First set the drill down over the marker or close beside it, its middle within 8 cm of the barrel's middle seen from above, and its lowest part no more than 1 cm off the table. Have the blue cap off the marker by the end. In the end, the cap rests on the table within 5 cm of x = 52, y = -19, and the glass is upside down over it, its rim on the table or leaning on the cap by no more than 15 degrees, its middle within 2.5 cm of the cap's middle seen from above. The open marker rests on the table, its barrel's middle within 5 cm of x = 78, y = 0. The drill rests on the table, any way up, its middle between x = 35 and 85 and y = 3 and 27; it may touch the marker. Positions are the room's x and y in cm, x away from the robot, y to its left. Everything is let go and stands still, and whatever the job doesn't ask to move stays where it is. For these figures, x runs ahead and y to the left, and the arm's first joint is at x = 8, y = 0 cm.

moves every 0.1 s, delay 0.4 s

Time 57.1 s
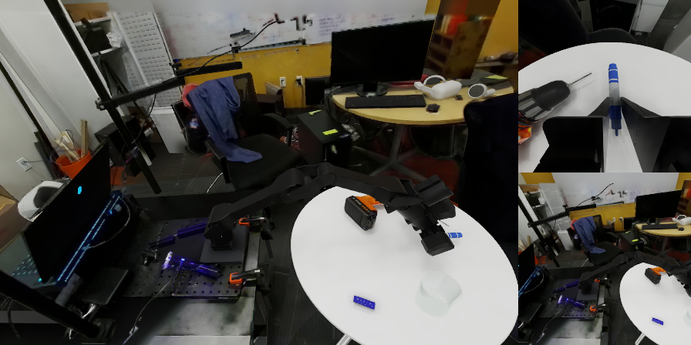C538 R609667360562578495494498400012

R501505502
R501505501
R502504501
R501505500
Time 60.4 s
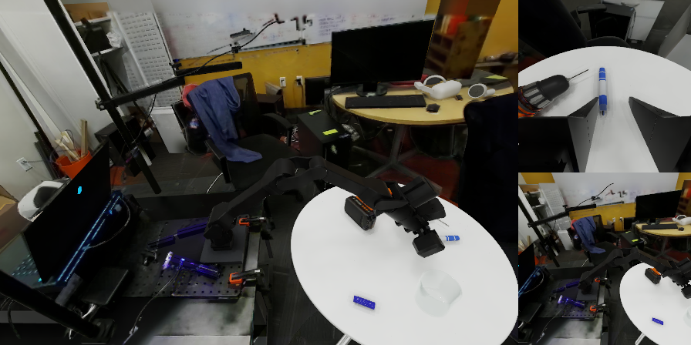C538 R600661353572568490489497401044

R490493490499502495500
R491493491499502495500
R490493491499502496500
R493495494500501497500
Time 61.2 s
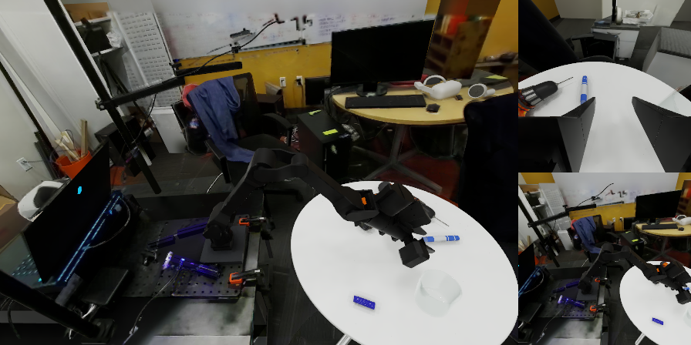C538 R591654345581556483482495402057

R490493490499502495500
R491493491499502495500
R491493491499502495500
R494495494500502497500
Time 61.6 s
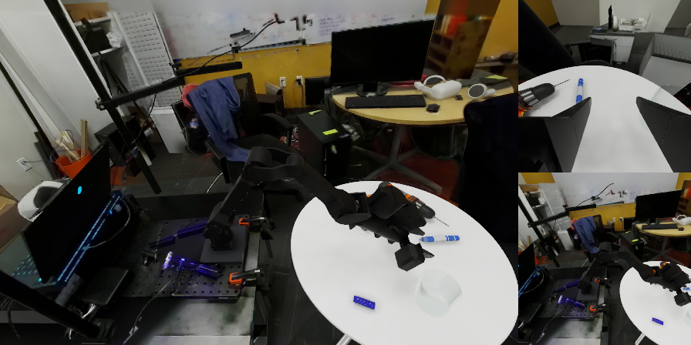C538 R588651342583551480480495402065

R493496494500502497513
R492494492499502495513
R490493490499502495505
R490493490499502495500
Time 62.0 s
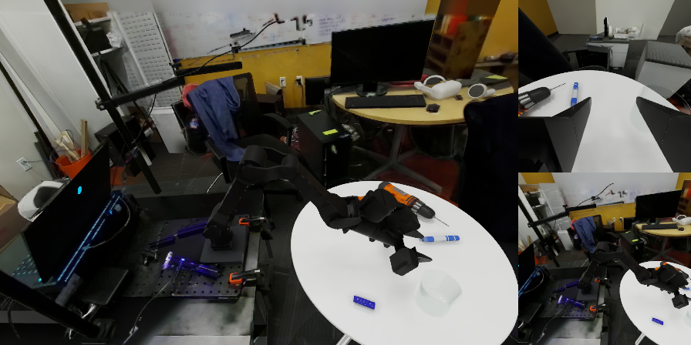C538 R585649338586546477477495403065

R490493491499502495500
R490494491499502495500
R490494491499502495500
R491497491499502495508
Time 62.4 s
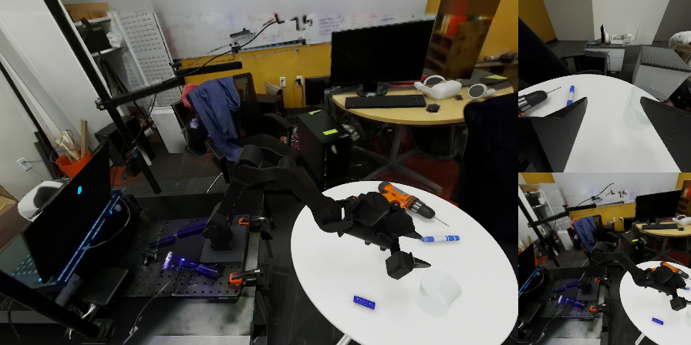C538 R581646334588539473473496404078

R490502491499502495508
R490504490499502495500
R490505490499502495500
R491505491499502495500
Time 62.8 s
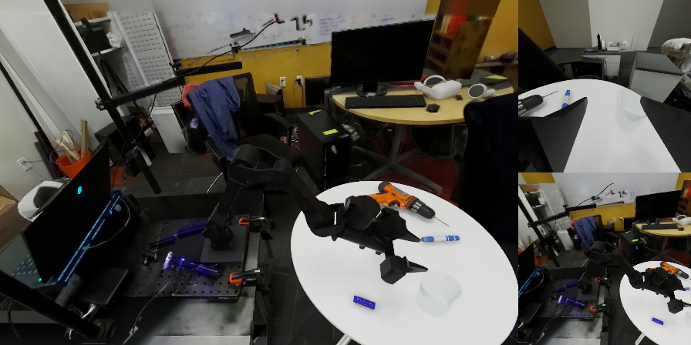C538 R578644331590533471470496405082

R493508493499501496500
R495511495
R496511497500500498500
R497510497
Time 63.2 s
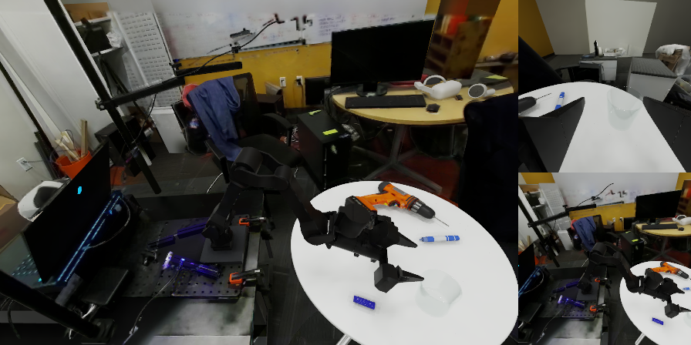C538 R574645327591526468467497406085

R498509498500501498500
R498509498
R497508498
R498506498
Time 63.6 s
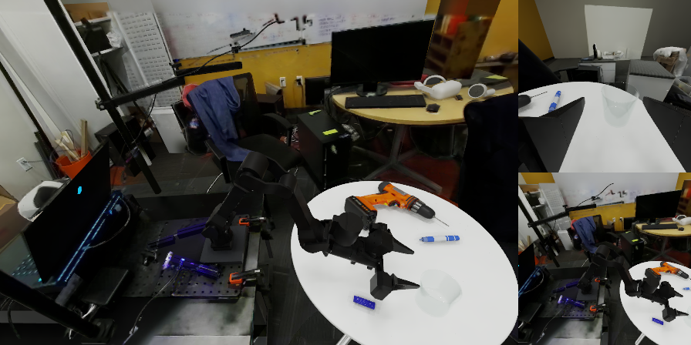C538 R573649325592523467467497406085

R498506498500501499500
R498506498
R498505498
R499505498500500499500
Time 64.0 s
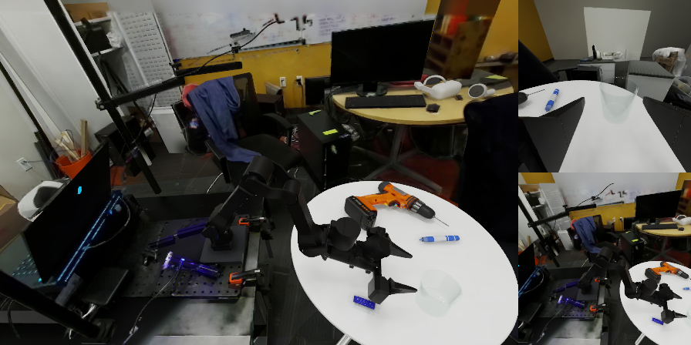C538 R572652324591522466466497406085

R499504499
R499504499
R499504499
R499505500
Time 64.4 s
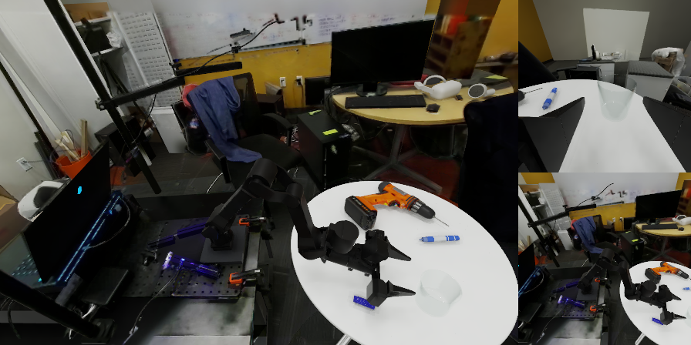C538 R571654324592521466465498406085

R499505498500501499500
R499504499
R499504498
R499504499
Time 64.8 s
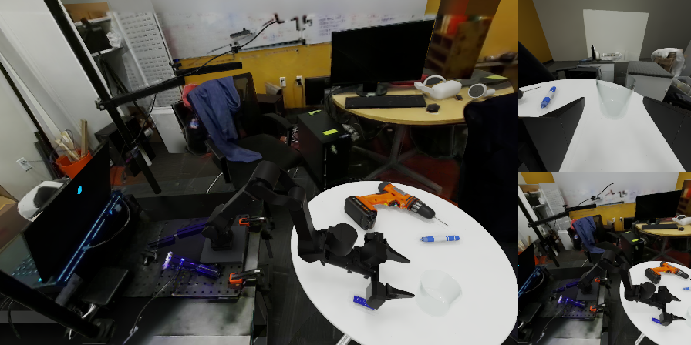C538 R571656323592520466465498406085

R499504499
hold
hold
hold
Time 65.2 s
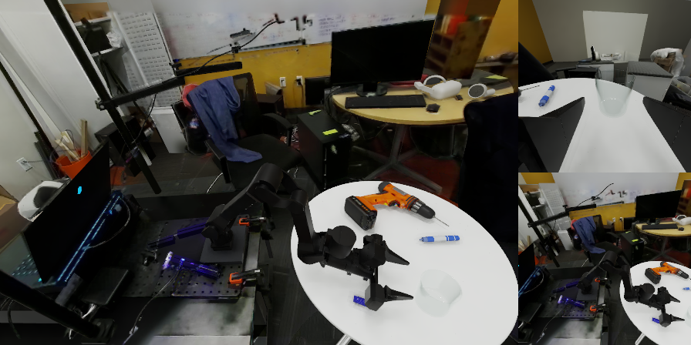C538 R570658323592520465465498406085

hold
R503503498499500498500
R506505497499500496500
R510506496498500495500
R511507495498500495500
R512506495498501495500
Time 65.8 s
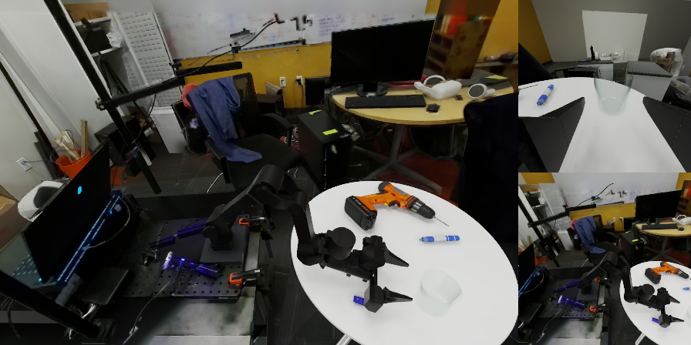C538 R571659323592519465465498407085

R511506496499500495500
R511506496499500496500
R512505495499500496500
R513504495499500496500
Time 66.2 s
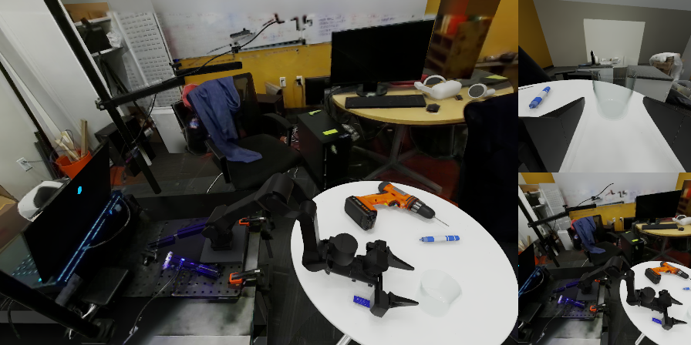C538 R575661321593512464464498407085

R511504496499500497500
R512503495
R513503495499500499500
R513502496
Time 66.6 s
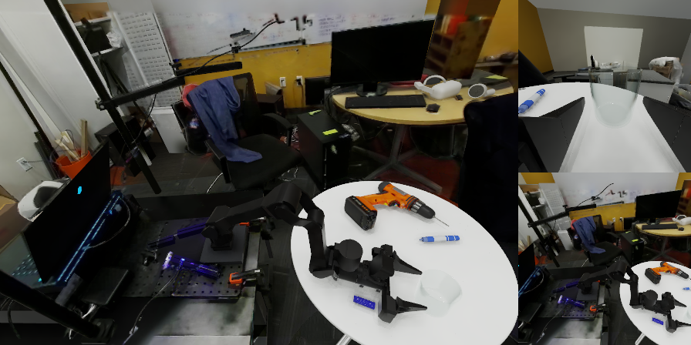C538 R579664319593506464464499407085

R509502496
R507501497
R504499499
hold
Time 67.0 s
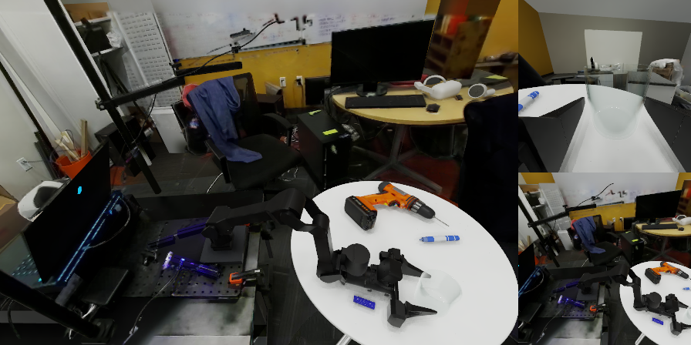C538 R584665317593504464464499407085

R500501500500500500495
R500501500500500500495
R500500500500500499490
R500500500500500500490
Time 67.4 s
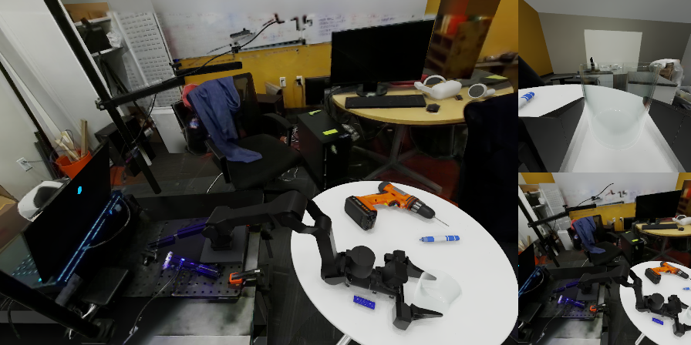C538 R586666316593504464464499407085

R501499500500500500490
R500500500500500500490
R500500500500500500490
R500500500500500500495
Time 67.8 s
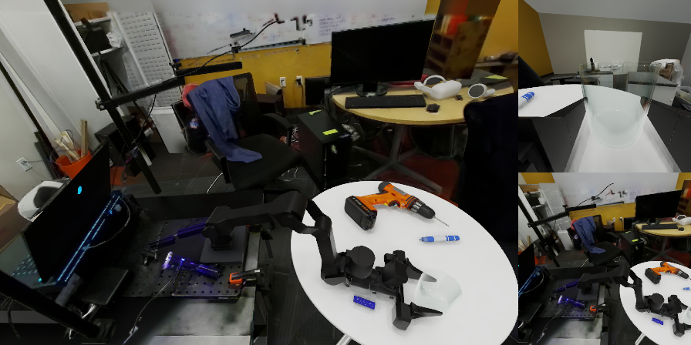C538 R586666316593504464464499407076

R500500500500500500495
R500495500500500500495
R500491500500500500505
R500482500
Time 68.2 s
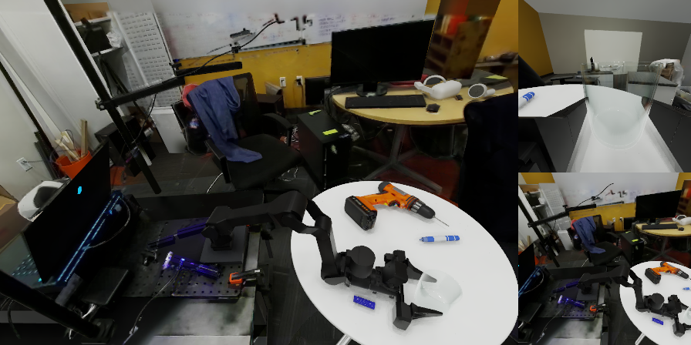C538 R586666316593504464464499407074

R499475500
R499478500
R500484500
R500492500
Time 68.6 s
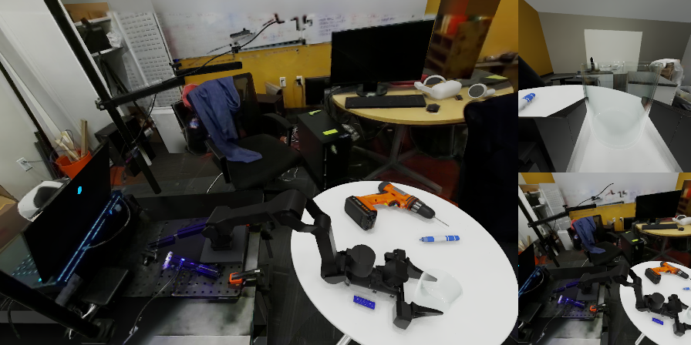C538 R586663316593504464464499407074

R500497500
hold
hold
R494499500502501500500
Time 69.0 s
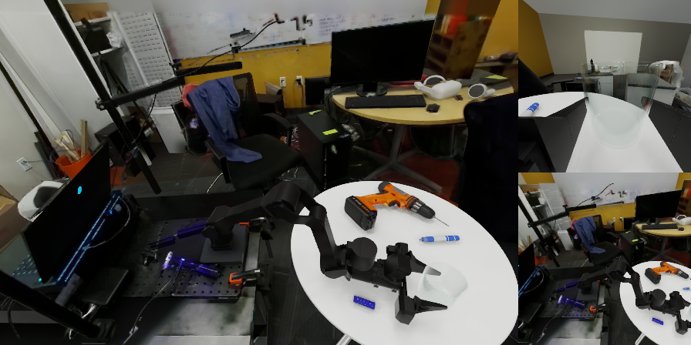C538 R586656316593504464464499407074

R489497500503502501500
R489498501503501502500
R489497501503501501500
R487498501504501502500
R485499500504502502500
